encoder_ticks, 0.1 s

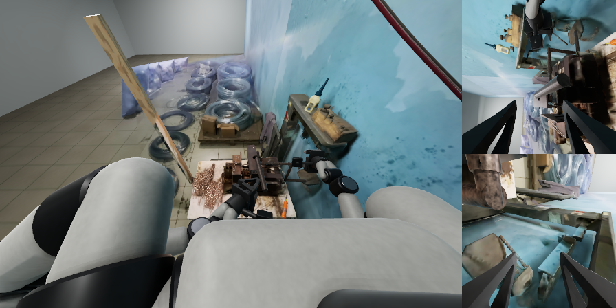R joints 26 25 19 -125 -62 -8 -42, 531 -319 214, 82 2 -57, 57 -2 82, 56. L joints -5 68 -79 -145 -69 29 9, 313 -24 308, 69 -69 -22, -29 1 -96, 59. Torso joints 720. Base. Camera 62 61 741, 69 0 -72, -1 -100 -1
2344,2338,2269,622,1337,1958,1567,56,1988,2826,1155,399,1263,2376,2153,59,720,0,0,2048

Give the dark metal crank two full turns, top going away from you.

2396,2343,2285,628,1347,1914,1652,56,1988,2826,1155,399,1263,2376,2153,60,720,0,0,2048
